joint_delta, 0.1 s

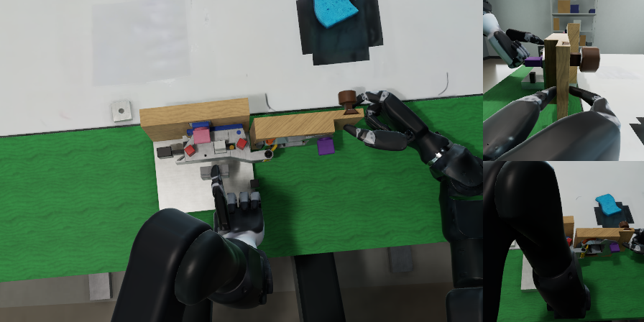R joints -33 -26 9 41 28 -8 42, 514 -166 86, -6 100 0, 100 6 1, 13, tips 6 99 171, 8 133 184, -6 94 121, -25 98 124, -43 98 120. L joints -115 0 -136 -20 58 -19 -43, 434 57 97, 97 24 2, 2 0 -100, 50, tips 5 107 165, 5 179 167, 14 113 108, 34 116 106, 51 119 104. Camera 306 23 1218, 13 -1 -99, -5 -100 0

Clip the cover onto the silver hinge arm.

R500500500500500500500487t500500500i500499500l500500500 L486489471511502523537450t500500500i500500500
